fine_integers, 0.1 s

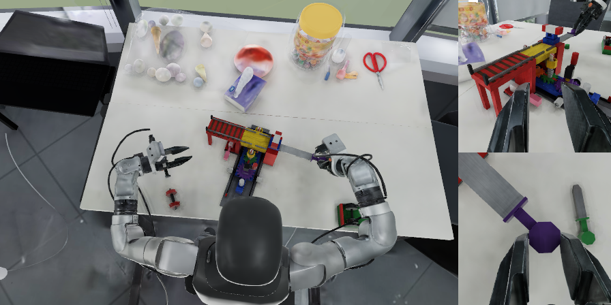R 335 -240 97, 43 26 -87, 52 -85 0, 24. L 296 177 159, 43 -90 -10, -90 -43 0, 25. Camera -41 37 993, 39 2 -92, 9 -100 2
33468,-23972,9666,-28008,-7853,-7499,2374,29562,17721,15860,16187,-10190,14673,2466

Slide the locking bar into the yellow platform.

33585,-23293,9752,-28004,-7894,-7466,1020,29561,17717,15861,16167,-10182,14689,2471
